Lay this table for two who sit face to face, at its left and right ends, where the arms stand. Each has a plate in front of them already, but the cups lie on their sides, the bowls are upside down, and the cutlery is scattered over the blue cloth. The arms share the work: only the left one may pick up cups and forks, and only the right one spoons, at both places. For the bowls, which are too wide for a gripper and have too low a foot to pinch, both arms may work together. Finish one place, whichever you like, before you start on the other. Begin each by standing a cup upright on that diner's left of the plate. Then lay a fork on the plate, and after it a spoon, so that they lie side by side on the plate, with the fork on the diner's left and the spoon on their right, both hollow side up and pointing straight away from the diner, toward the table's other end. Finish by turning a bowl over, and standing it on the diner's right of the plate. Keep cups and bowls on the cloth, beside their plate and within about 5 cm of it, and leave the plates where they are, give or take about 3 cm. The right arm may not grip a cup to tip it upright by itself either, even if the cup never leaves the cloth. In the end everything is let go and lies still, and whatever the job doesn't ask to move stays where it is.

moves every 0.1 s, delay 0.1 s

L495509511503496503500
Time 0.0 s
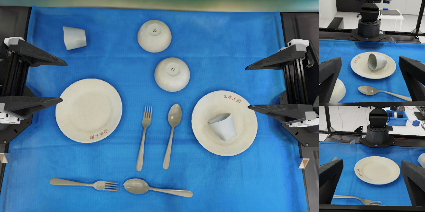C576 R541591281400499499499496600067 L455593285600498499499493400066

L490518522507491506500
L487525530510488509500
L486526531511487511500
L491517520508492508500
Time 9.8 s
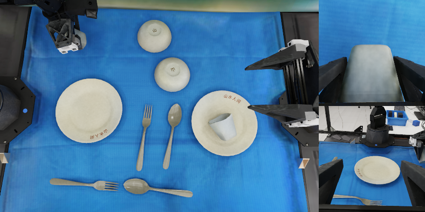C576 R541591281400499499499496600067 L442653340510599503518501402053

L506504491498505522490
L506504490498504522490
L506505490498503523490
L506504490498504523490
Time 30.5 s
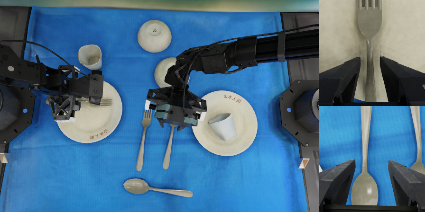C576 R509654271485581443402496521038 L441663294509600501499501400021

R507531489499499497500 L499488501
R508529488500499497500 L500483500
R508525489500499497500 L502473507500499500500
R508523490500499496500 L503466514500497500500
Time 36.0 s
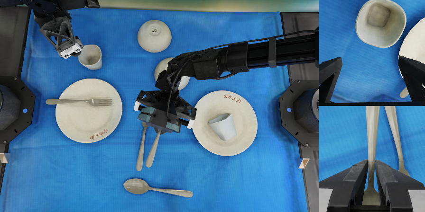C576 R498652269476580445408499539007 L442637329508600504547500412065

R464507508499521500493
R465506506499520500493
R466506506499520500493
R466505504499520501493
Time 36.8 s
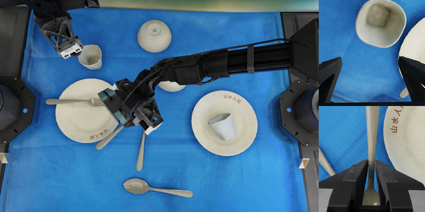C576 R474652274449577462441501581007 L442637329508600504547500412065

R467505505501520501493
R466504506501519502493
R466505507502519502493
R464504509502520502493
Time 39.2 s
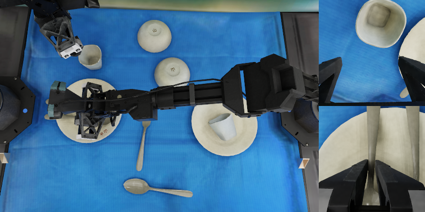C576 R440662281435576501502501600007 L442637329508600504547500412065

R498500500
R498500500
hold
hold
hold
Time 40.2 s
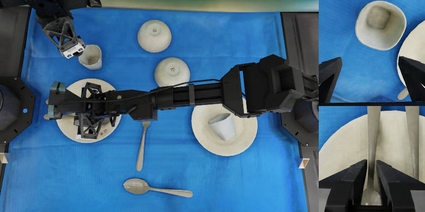C576 R439662281434575501502500600020 L446639329508600505552500415065

L533504503503492498500
R501500500 L537505504504489497500
R501500500 L541506504504488497500
R502498500 L543505503504487497500
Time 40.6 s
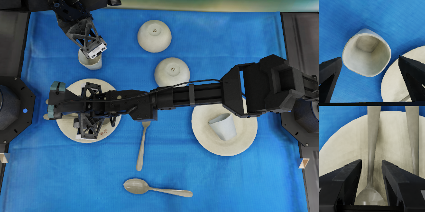C576 R439662281434575501502500600022 L458641330508599509563501423065

R503496501 L542506504504486497500
R503494501 L536504503504488497500
R505489500 L537503504505488497500
R505481501 L539504504505486497500
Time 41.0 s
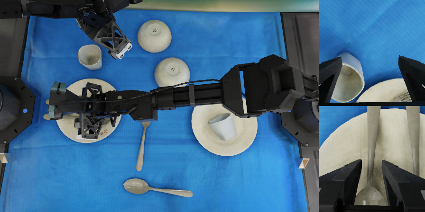C576 R440663281435576501502500600022 L471644331509599514577502436065

R504477500 L534502503504489497500
R512474501500503501500 L534502503504488497500
R520472502501505501500 L538502504505486497500
R519473502501505502500 L533501503504488497500
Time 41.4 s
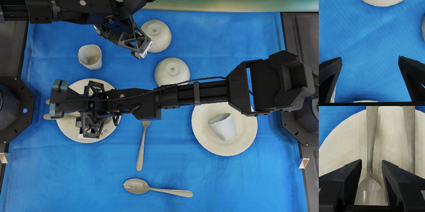C576 R444657282435576503505500600022 L483647333508598519587503451065

R521480502501508502500 L534501503504489497500
R525487504501513502500 L538500504505487497500
R524490504502513502500 L535500504504488497500
R523491504503512502500 L536500502504489497500
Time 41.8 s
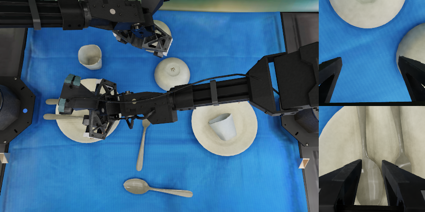C576 R451653283435575513520500598022 L495650334507597524594502466065

R523493504503512502500 L539500505504488497500
R522494505504512501500 L539499504504488497500
R524494506504515501500 L539499503504490497500
R527495506504518501500 L540497504504491497500
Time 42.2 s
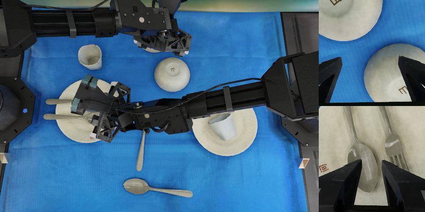C576 R458653284437574526537500593022 L508653335505596528598501481065

R529495505504520502500 L527495502503494498500
R530496506505520501500 L513491502503498498500
R529496508505521501505 L505489502
R530497508505521501505 L503489502
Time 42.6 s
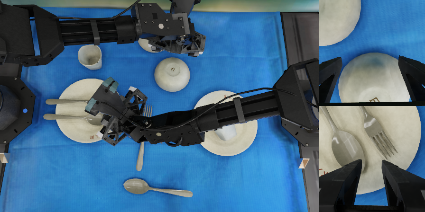C576 R466653285443572541558499582023 L514654335503595530599501485065

R530497508504521501505 L503489501
R530497509504522500500 L503488502
R529496508504522501500 L502490501
R530498508504522500500 L502492501
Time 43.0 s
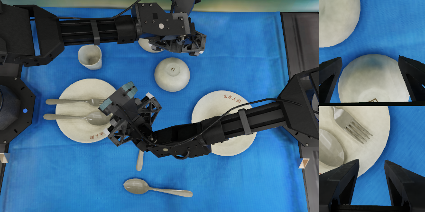C576 R475652287455570556577498563029 L514654335504595531599501485065

R530500508504522500500 L502492499
R530500507503523500500 L502492500
R531502506503523500500 L501494499
R530502507504523500500 L500495501
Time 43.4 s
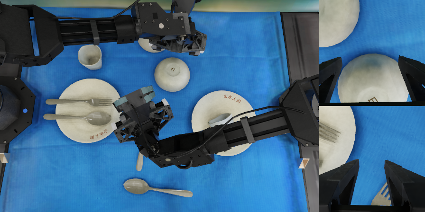C576 R485651289474567569593499536029 L515652335504595531599500485065

R531503507504522500500 L500497500
R532503507504522500500
R532503507503522500500
R531504507503519499500
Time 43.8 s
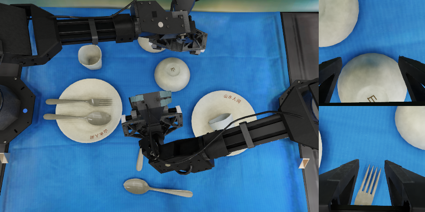C576 R494651290490566575599501513029 L515652335505595531599500485065

R526503506503515499500
R522503506503512499500
R521504506503509498500
R520504506503507497500
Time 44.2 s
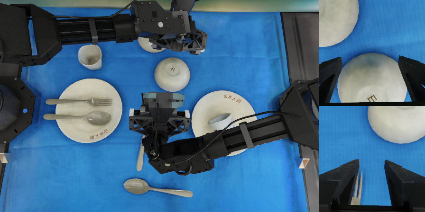C576 R501651291502565576600503496029 L515652335505595531599500485065

R518504506503506497500
R516502504502506498500
R516501505502506498500
R516501505502506498500
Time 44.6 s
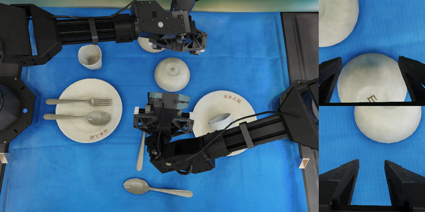C576 R504652292507565576599502489029 L515652335505595531599500485065

R514500505502505498500
R512500505502503498500
R509499505502502499500
R507498504
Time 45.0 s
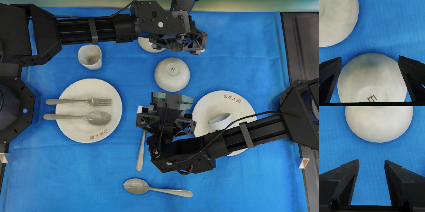C576 R507653292510565576599502485029 L515652335505595531599500485065

R506498504
R506497504
R506498504
R505499504
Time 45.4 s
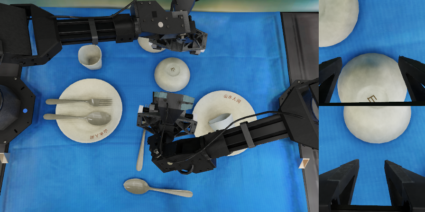C576 R508653292511564576599501484029 L515652335505595531599500485065

R502498503
R501498502
R501500502
hold
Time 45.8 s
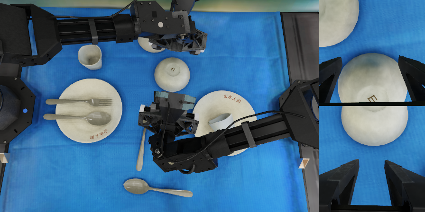C576 R508653292511563576599501484029 L515652335505595531599500485065

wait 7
R501502499500499499500 L502511500
R502504499 L504523498
R501510499 L503531499
R500516499 L500538499
R501520499 L499535499
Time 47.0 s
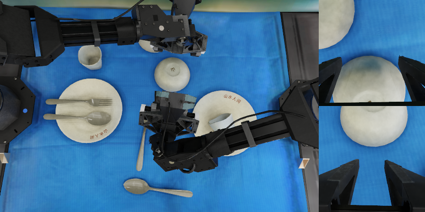C576 R508654293511563576599502484029 L516657335507595532599498486065

R501523499 L499532499
R501521499 L498527499
R501520499 L498523499
R502518499 L497518493498500502500
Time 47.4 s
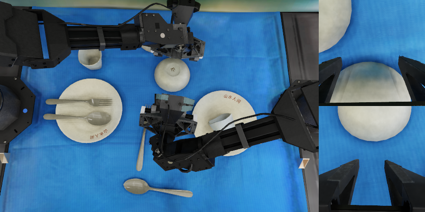C576 R508660293511563576599502484029 L516663335507595532599498486065

R501517499 L496515487497500503500
R502515499 L496513483490500504500
R502514499 L496512480483500504500
R502513499 L497511483480500504500
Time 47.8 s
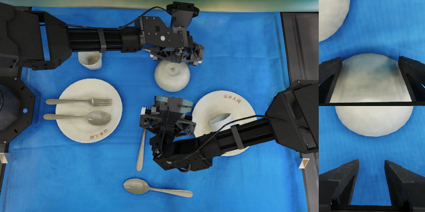C576 R508663293511563576599502484029 L515665330504597522599499485065

R501512499 L497510485479499504500
R502510499 L497510493486499503500
R501507498 L499508494491499502500
R501506499 L499508493494500502500
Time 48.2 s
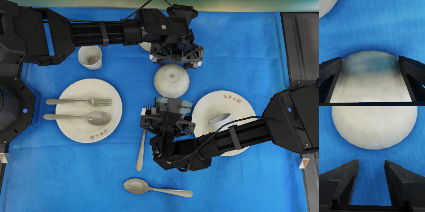C576 R508665293511563577599501484029 L514666326501600505599499486065

R501507499 L499509491495500502500
R501507499 L500508493497500501500
R501506499 L500510498
R501505500 L500513500
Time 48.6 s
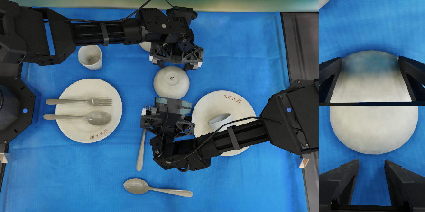C576 R509666293512563577599500484029 L514666324501600502599499486065

R500505500 L500515502
R500504500 L500514502
R500502500 L500512501
L500510501
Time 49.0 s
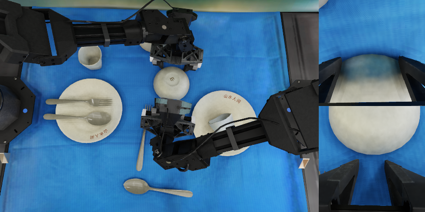C576 R509667293511563577599501485029 L514667324500600502599500486065

L500509501
L500508501
L500509501
L500507502
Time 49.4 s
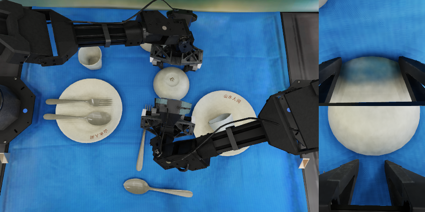C576 R509667293512563577599501485029 L514668324500600501599500486065

L500504502
L500503502
L499503501
L499503501
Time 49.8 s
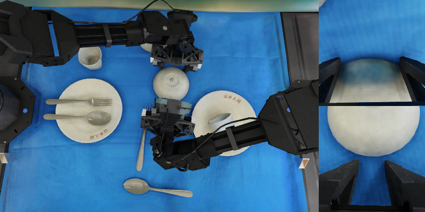C576 R509668293512563577599500485029 L515669324500600501599500486066

L499503502
L499503501
L499503502
L498503502
L499503502
L499503502
L498504501
L499503502
R501499503 L499500499
R501499506 L500496497
R502498507 L500495495
R502498509 L500496493
R502498511 L501496490
R502497512 L501496491
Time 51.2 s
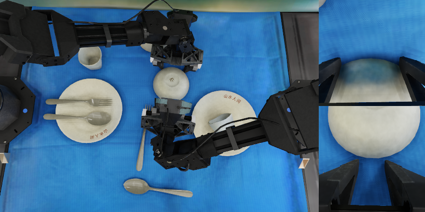C576 R509667294511562577599500486029 L514669324500600501599500486066

R502498512 L502496489
R502498512 L502496488
R502498509 L502495489
R502498509 L502495489
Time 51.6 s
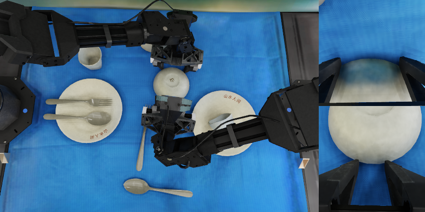C576 R509667295511563577599500486029 L514669324500600501599500487066

R502498509 L501496489
R502497509 L501496488
R502498509 L501496489
R502498509 L501497489
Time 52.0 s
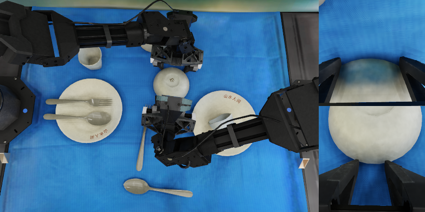C576 R509667295510563577599501487029 L514669324500600502599500487066

R501498509 L502497489
R501498508 L502496491
R501498508 L503496491
R500498507 L503497491
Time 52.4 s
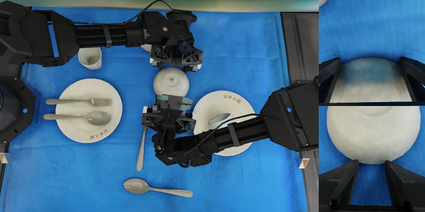C576 R509668295510563577599500486029 L514668324499600502599501487066

R500498507 L504497492
R500498507 L504497491
R500498507 L503497492
R500498507 L504497492
R500498507 L503497491
R500498507 L503497492
R500498507 L503497492
R500498507 L504497492
R500498508 L503498492
R500498508 L503498492
R500497508 L503497491
R500498508 L504496491
R500498508 L504494491
R500498508 L503494492
R500498507 L504493491501502499500
R500498508 L503492491
R500498508 L503491491502502499500
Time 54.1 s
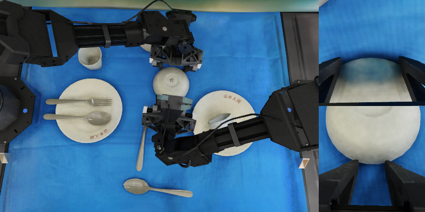C576 R509668295510564576599500486029 L514667324499600502599501488066

R501499508 L503491490
R500498508 L503490490502502499500
R500498508 L504490489502502499500
R500498508 L504489489503502498500
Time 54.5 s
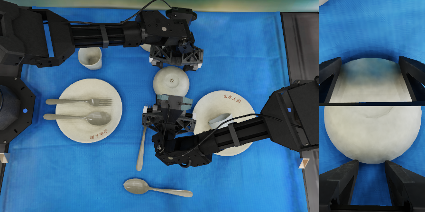C576 R509668295510564576599500486029 L514665324500600505599501488066

R500498507 L503489489503502499500
R500498506 L503487488503502499500
R500498506 L503488487504502499500
R500498506 L502487486504502498500
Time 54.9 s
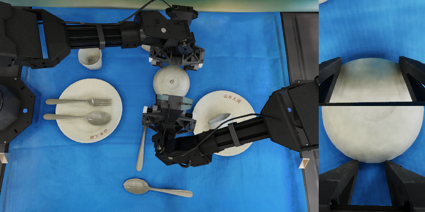C576 R509668295511564576599500486030 L514660323500599510599501488066

R500498506 L502487484504502499500
R499498505 L502488483505503499500
R499498505 L501490483505503500500
R499498504 L500490482505503500500
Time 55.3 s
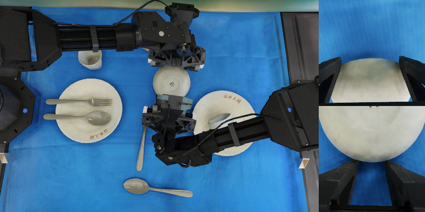C576 R509668295511564576599500486030 L513655321502599517599500488066

R499498503 L501491482505502499500
R499498502 L500492481505502499500
R498498502 L499493481505502500500
R499498500 L499494481505502500500
